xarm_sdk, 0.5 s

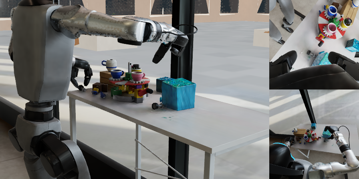R 321 -172 198, -5 64 -77, 86 42 29, 64, tips -29 38 126, -31 113 119, -53 38 50. L 296 263 27, 4 -16 -99, 100 6 3, 35, tips 22 62 122, 25 103 125, 50 39 48. Camera -589 -1060 372, 65 72 -22, 74 -67 1
right.set_servo_cartesian([320.9, -171.6, 197.8, 159.3, -34.7, 128.3])
right.set_gripper_position(577)
right.move_thumb(-29.0, 38.3, 126.4)
right.move_index(-30.6, 112.8, 119.4)
right.move_middle(-53.4, 37.5, 50.1)
left.set_servo_cartesian([295.8, 262.7, 27.3, 178.4, 9.1, 93.1])
left.set_gripper_position(308)
left.move_thumb(22.1, 62.1, 122.0)
left.move_index(25.3, 103.1, 125.5)
left.move_middle(49.7, 39.1, 47.8)

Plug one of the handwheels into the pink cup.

right.set_servo_cartesian([320.7, -171.4, 197.6, 159.3, -34.8, 128.4])
right.set_gripper_position(627)
right.move_thumb(-28.9, 39.1, 126.5)
right.move_middle(-53.4, 37.6, 50.0)
left.set_servo_cartesian([298.7, 260.2, 14.0, 178.1, 9.2, 92.8])
left.set_gripper_position(281)
left.move_thumb(22.1, 61.9, 122.1)
left.move_index(25.5, 104.0, 125.6)
